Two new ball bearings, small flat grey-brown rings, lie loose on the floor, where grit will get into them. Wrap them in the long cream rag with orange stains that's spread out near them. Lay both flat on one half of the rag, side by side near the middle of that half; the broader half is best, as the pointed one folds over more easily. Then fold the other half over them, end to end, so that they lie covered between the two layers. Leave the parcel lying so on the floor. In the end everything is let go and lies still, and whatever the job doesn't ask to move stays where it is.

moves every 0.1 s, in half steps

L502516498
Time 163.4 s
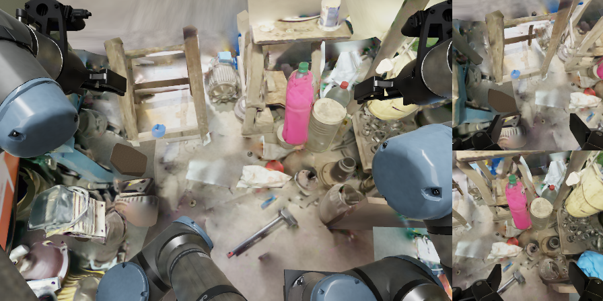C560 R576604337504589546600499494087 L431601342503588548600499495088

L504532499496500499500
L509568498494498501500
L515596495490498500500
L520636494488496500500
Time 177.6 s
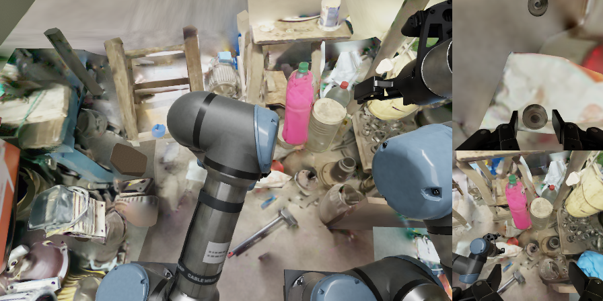C560 R576604337504589546600499494087 L522766360500600500600500510048

L498482502
L500464502
L499436516500520500500
L498414532500538500500
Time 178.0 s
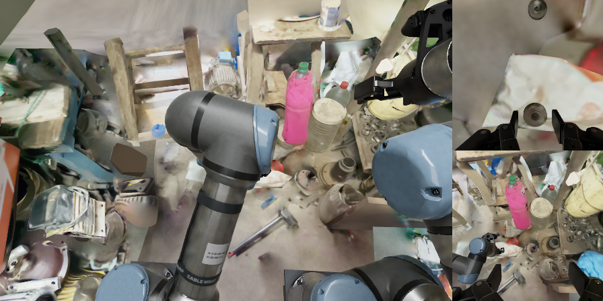C560 R576604337504589546600499494087 L522763361500600500600500508048

L496418571500558500505
L492430602500572500505
L491452637500582500507
L491472661500588500507
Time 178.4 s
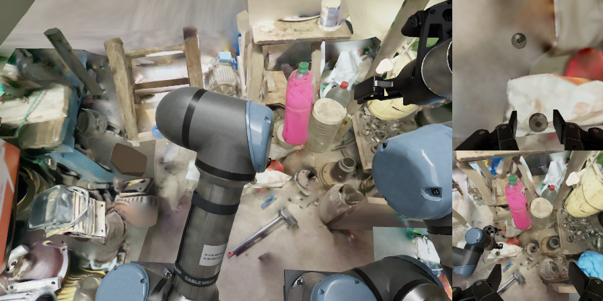C560 R576604337504589546600499494087 L521755372500600500598500480052

L490486663500584500507
L489498657500580500500
L489500628500564500500
L490502600500550500500
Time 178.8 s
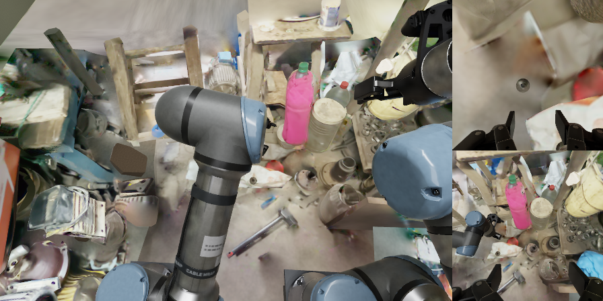C560 R576604337504589546600499494087 L520754390500600500586500449057

L493500566500534500500
L496500540500520500500
L498500520500510500500
L498500510
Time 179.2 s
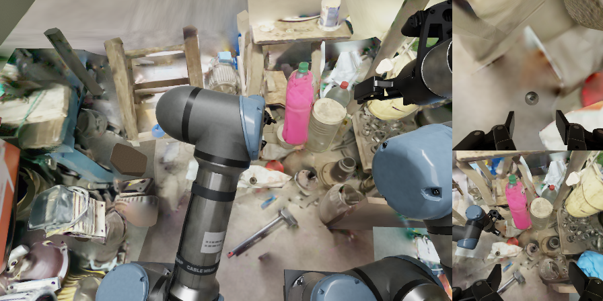C560 R576604337504589546600499494087 L520754396500600500580500440058

L499500504
hold
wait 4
L500516502
L502532502
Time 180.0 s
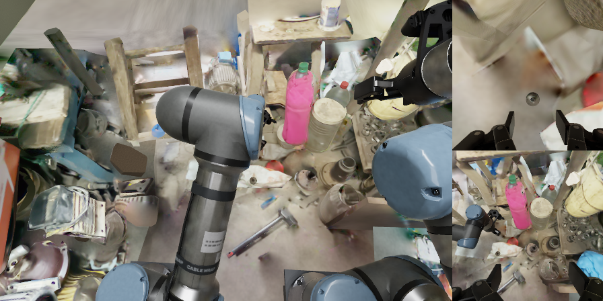C560 R576604337504589546600499494087 L520755397500600500580500440058

L503560505
L503580505
L503584505
L504582503
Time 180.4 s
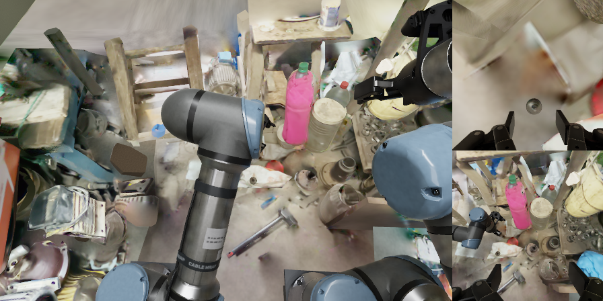C560 R576604337504589546600499494087 L520763397500600500580500440058

L502566500
L502550500
L502530500500502500460
L502516500500502500460
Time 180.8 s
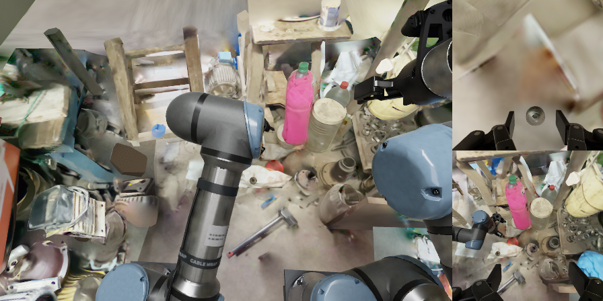C560 R576604337504589546600499494087 L520770397500600500580500440058

L502508500500502500460
L502504500
L502502500500500500460
L502500500500500500468
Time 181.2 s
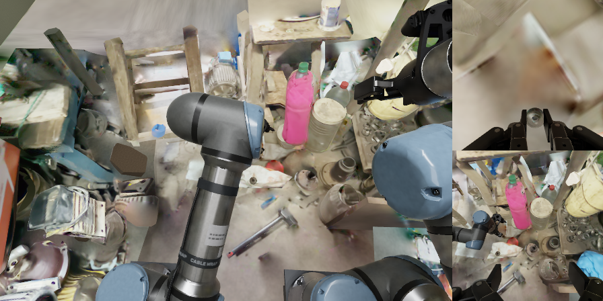C560 R576604337504589546600499494087 L520770397500600500580500439025

L502500500500500500475
L502500498500500500475
L501486494500492500475
L502472488500484500490
L501446476500466500490
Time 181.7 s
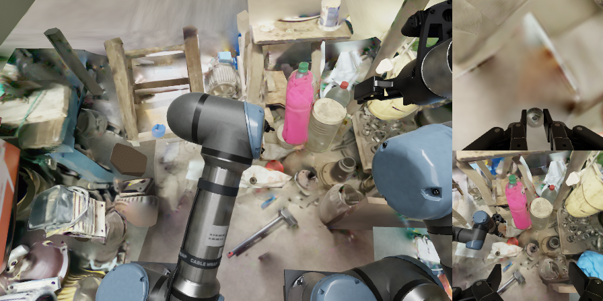C560 R576604337504589546600499494087 L520769397500600500581500442025

L503420466500452500490
L505414446500438500490
L506414430500428500490
L506432407500422500490
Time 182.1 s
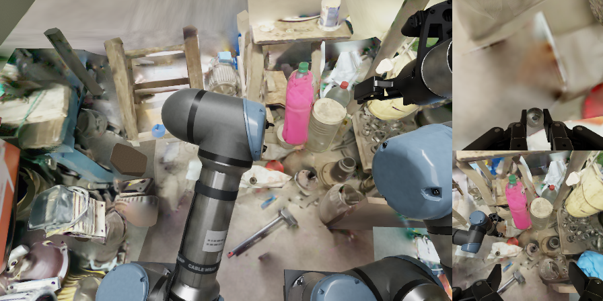C560 R576604337504589546600499494087 L520761392500600500591500459025

L508450389500418500490
L508470385500422500490
L509486383500428500490
L507494403500442500490
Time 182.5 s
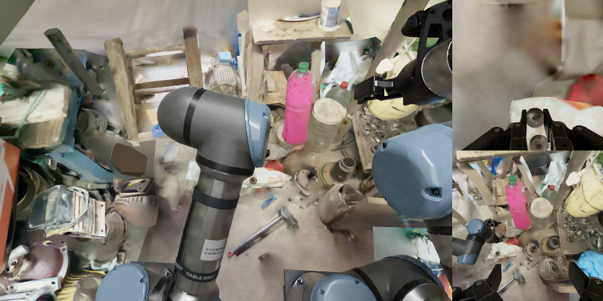C560 R576604337504589546600499494087 L522756378500600499600500494025

L505498423500456500490
L504498450500472500490
L502496470500484500490
L501496484500492500490
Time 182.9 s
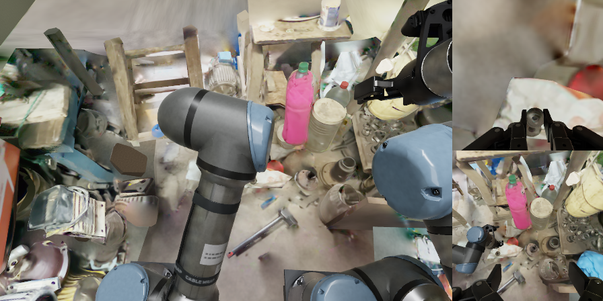C560 R576604337504589546600499494087 L522757370500600499600500508025

L500496492
L500496498
L500496500
hold
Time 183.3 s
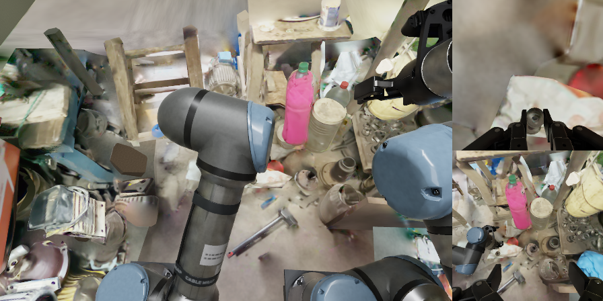C560 R576604337504589546600499494087 L522756370500600499600500509025

hold
hold
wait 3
L498518498
L498536498
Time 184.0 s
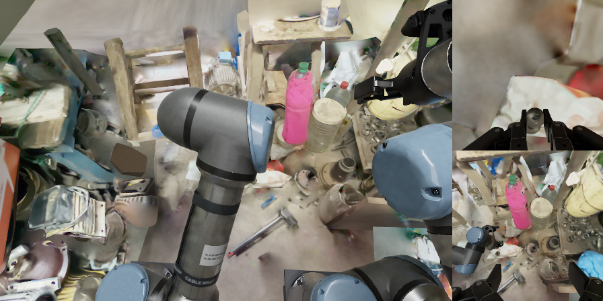C560 R576604337504589546600499494087 L522756370500600499600500509025

L498556498500498500490
L498570498
L498564500
L498554500
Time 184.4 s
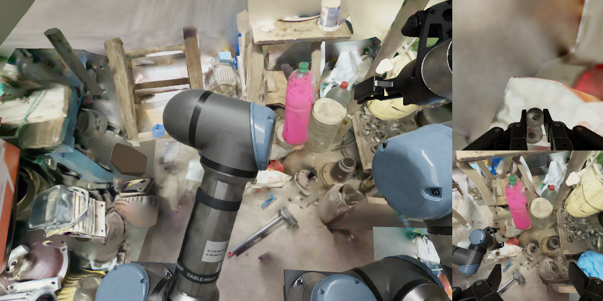C560 R576604337504589546600499494087 L522763369500600499600500510025

L498538502502500500515
L498524502502500500515
L500514502500500500515
L500508502500500500515
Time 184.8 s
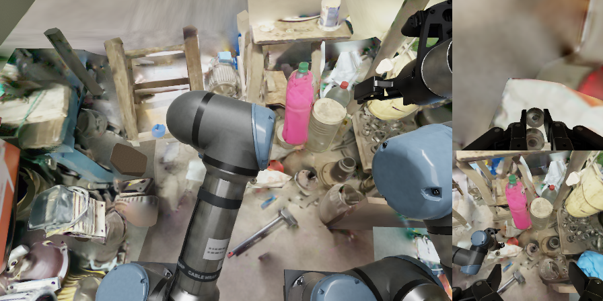C560 R576604337504589546600499494087 L522766369500600500599500510033

L500504502500500500514
hold
L500488500
L500470500
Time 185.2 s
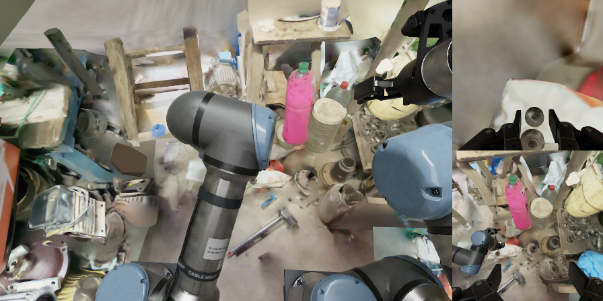C560 R576604337504589546600499494087 L522766370500600500600500510040

L513448498505474505500
L523430498508450512500
L535428497513426517507
L545430497516412522507
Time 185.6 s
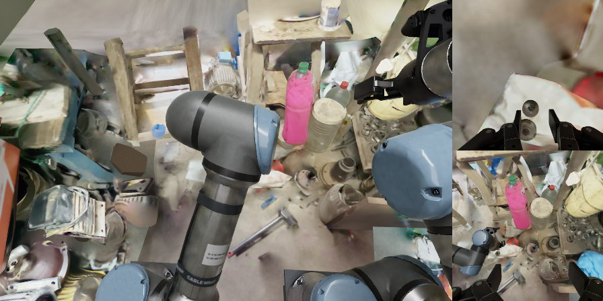C560 R576604337504589546600499494087 L524760369496600502596504527040

L562442498518402522511
L574452496520398524511
L589468495520396524510
L599482493520396524507
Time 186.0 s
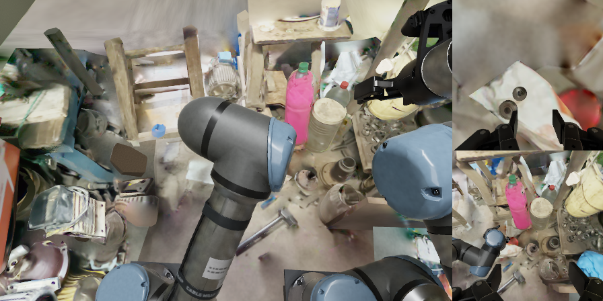C560 R576604337504589546600499494087 L532754369484599505576509564050

L604494492520396524509
L604502490520396524507
L604504488520396524509
L604506488520396524508
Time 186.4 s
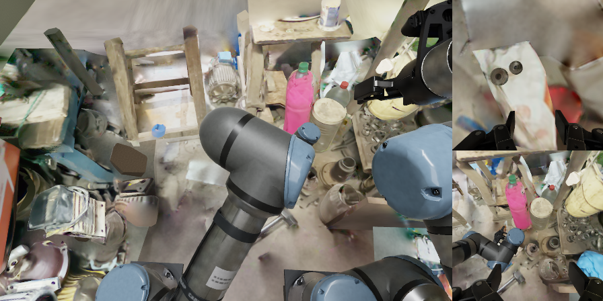C560 R576604337504589546600499494087 L545754368472596503541509591057

L604506488520396524509
L604508488519398526507
L588506489516412522506
L573504490513428519505
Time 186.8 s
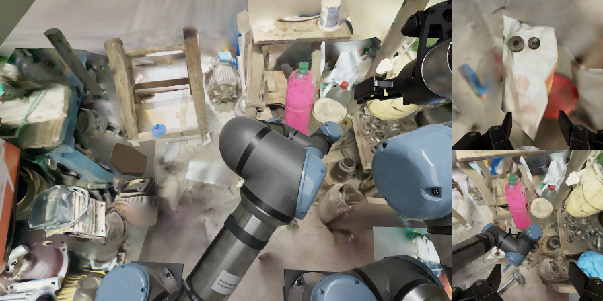C560 R576604337504589546600499494087 L556755367464593497503504600064

L548502493510452512500
L530502494505470507500
L517500495503484505500
L509500498502492502500
